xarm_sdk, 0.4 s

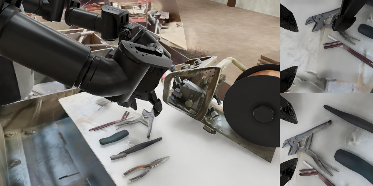R 468 -41 54, 23 15 -96, -55 83 0, 86. L 478 109 100, 0 -1 -100, -57 82 -1, 84. Camera 66 -740 641, 40 75 -52, 88 -47 0
right.set_servo_cartesian([467.9, -41.2, 53.7, -179.9, 16.0, -146.5])
right.set_gripper_position(789)
left.set_servo_cartesian([477.5, 109.2, 100.4, -179.3, -0.2, -145.3])
left.set_gripper_position(771)

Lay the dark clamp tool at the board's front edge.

right.set_servo_cartesian([473.1, -32.2, 46.8, -180.0, 16.9, -145.3])
right.set_gripper_position(790)
left.set_servo_cartesian([477.5, 116.5, 97.3, -179.0, -0.5, -145.5])
left.set_gripper_position(776)
